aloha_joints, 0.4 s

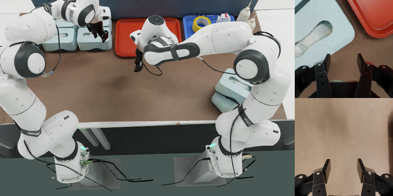R joints -16 21 62 -118 -8 140 -35, 412 54 107, -5 30 -95, 100 -6 -7, 52. L joints 34 22 -59 -107 22 121 6, 600 264 119, 2 0 -100, -57 -82 -1, 56. Camera -292 11 1175, 43 -1 -90, -2 -100 0
[0.589, 0.382, -1.022, -1.876, 0.386, 2.105, 0.101, 0.64, -0.271, 0.370, 1.080, -2.068, -0.141, 2.435, -0.618, 0.59]

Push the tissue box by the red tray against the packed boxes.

[0.440, 0.559, -1.008, -1.659, 0.522, 1.935, 0.382, 0.61, -0.621, 0.010, 1.341, -2.266, 0.277, 2.447, -0.884, 0.60]
